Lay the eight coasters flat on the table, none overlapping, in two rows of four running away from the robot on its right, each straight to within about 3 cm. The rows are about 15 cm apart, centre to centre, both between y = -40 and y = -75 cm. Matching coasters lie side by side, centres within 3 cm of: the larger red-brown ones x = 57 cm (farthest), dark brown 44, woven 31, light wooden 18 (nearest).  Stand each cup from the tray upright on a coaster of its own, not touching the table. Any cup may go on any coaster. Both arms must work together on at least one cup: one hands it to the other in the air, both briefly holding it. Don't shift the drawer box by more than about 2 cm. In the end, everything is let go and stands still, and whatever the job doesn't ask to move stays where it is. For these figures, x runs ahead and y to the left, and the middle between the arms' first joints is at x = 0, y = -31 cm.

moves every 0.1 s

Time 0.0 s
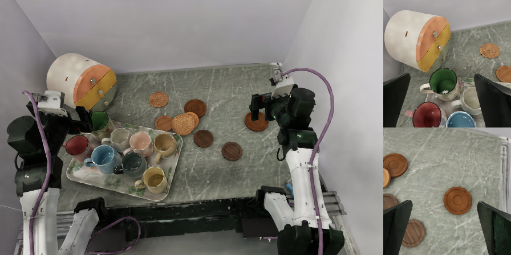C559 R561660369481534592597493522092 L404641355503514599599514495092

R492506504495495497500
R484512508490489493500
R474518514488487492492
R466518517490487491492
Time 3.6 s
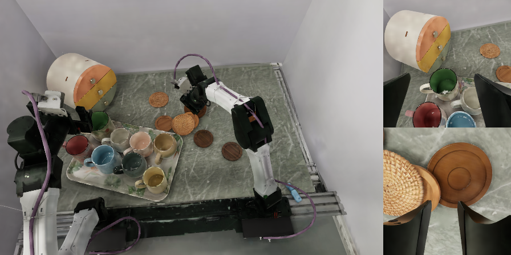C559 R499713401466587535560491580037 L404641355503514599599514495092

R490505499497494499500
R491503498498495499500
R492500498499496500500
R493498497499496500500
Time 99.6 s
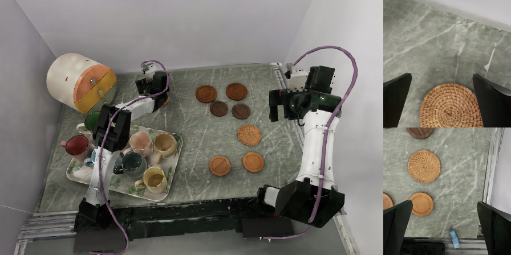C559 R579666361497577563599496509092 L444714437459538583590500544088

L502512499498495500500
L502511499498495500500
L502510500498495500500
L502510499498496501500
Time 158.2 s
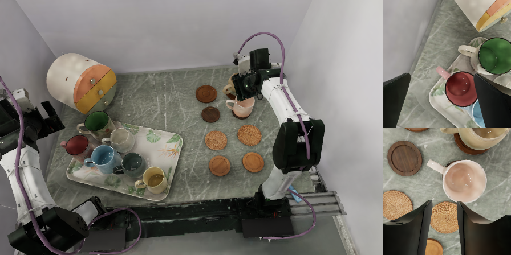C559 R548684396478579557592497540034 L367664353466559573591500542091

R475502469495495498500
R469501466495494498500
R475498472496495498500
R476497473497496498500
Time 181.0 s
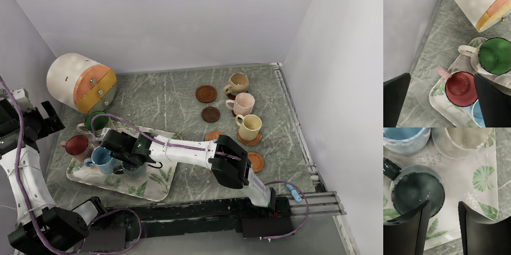C559 R438695339453576546542474587039 L367664353466559573591500542091

R499497501
R500497501
R500497501
R500497501
R500497501
R500497501
R500497501
R500497501
R500497501
R500497501
R500497501
R500497501
R500497500
R500498500
R500498500
hold
R499504502
R499510504
R498519507
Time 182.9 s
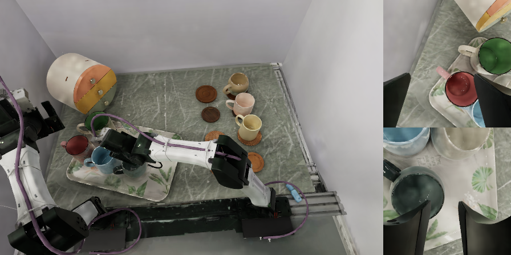C559 R438694340453575546543474586039 L367664353466559573591500542091

R499528509
R500538510
R502545511498500497500
R502548514498500497500
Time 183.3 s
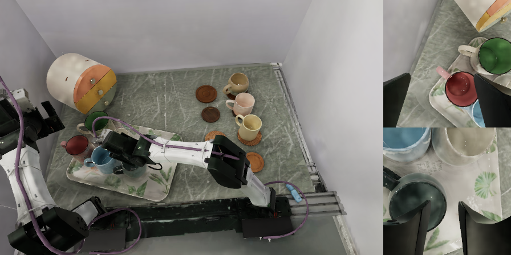C559 R436700341451574547544474586039 L367664353466559573591500542091

R503548515498499497500
R503537511
R503527506498498498500
R502518501498498499462
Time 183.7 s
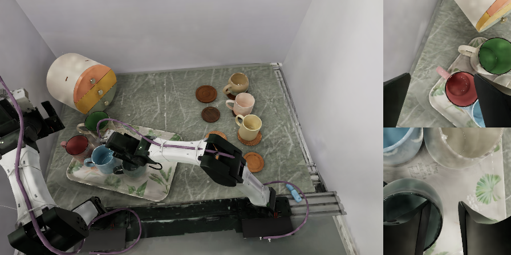C559 R436706345452574548544473586032 L367664353466559573591500542091

R503516500498498499462
R504517499498498498474
R504515500
R504515500
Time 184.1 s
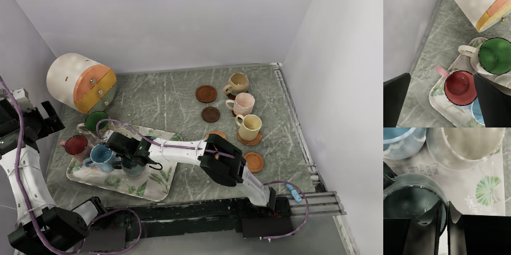C559 R436707345452573548543473586005 L367664353466559573591500542091

R505515499497500498500
R505500498497500498496
R505485496497500498496
R505481496497500498496
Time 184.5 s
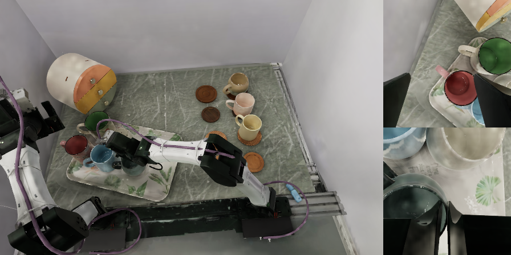C559 R436707344452574547542472586005 L367664353466559573591500542091

R505467495497500498496
R502452495498501501496
R498448497499502503496
R504443498500507505496
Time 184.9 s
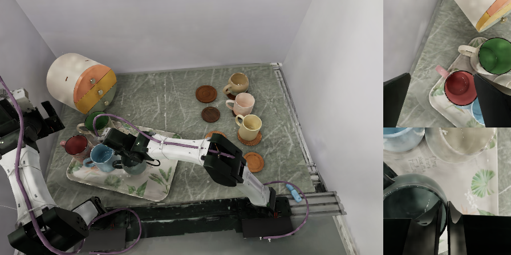C559 R437700344455577546542473587005 L367664353466559573591500542091

R515442497500513504496
R521447498501515503496
R533450499502515503496
R541453498503514505496
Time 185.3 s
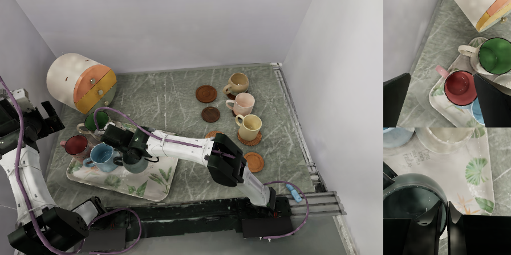C559 R442695343463579548550473583005 L367664353466559573591500542091

R548455497503513506496
R553459498504512506496
R551463501504512507496
R551470504505512507496
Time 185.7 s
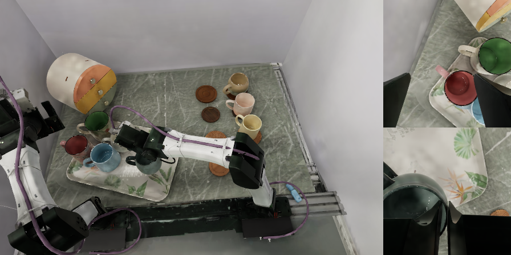C559 R458691341468580551556473578005 L367664353466559573591500542091

R534474506505510507496
R532475506506510508496
R531475505506510509496
R542478504505510508496
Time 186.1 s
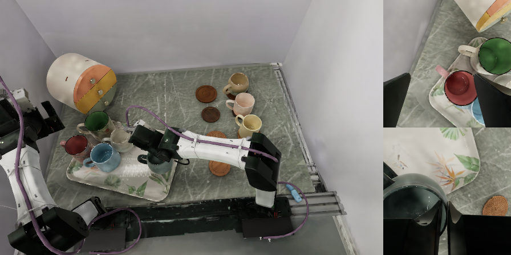C559 R469692340471580553561472575005 L367664353466559573591500542091

R535476506505509507496
R534474507506510508496
R534477506506510508496
R543483503505510506496
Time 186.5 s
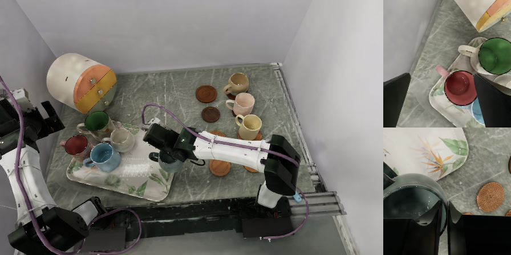C559 R481690341474579555566473570005 L367664353466559573591500542091

R535483504505509505496
R535481505505509506496
R536483504505509506496
R546487502504510504496
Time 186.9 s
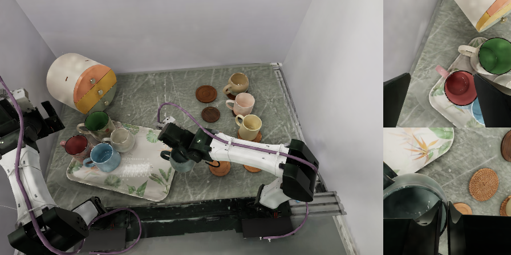C559 R492690341476578557571473566005 L367664353466559573591500542091

R537486503504509504496
R536485503505509504496
R538489502504509503496
R547493500503510502496
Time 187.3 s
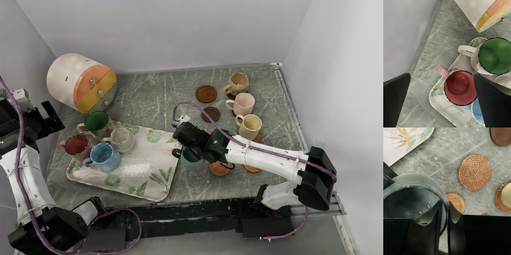C559 R504690341479577560575474560005 L367664353466559573591500542091

R538491502504508502496
R538490501504508502496
R539492500503507502496
R548495499503508501496
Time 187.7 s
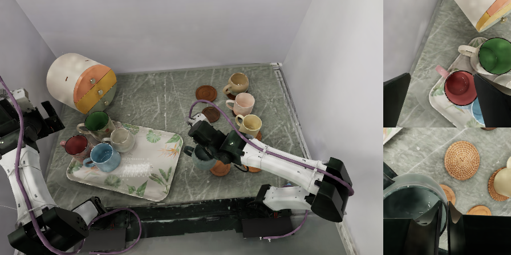C559 R515689342483576563581475553005 L367664353466559573591500542091

R539494499502506500496
R537494497502505500496
R536496497501504500495
R544499496500505500496
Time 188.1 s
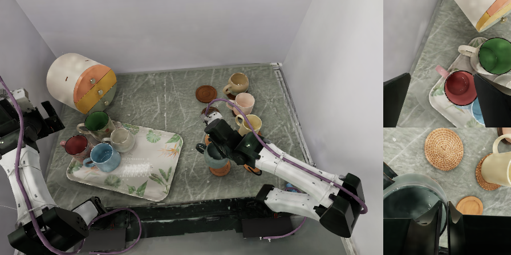C559 R527689342488575565585474546006 L367664353466559573591500542091

R537498496500504500496
R535497495500503500496 L513505507500503500493
R534499495500502500495 L525510514501507501493
R541501495500503500495 L536515520501510501495
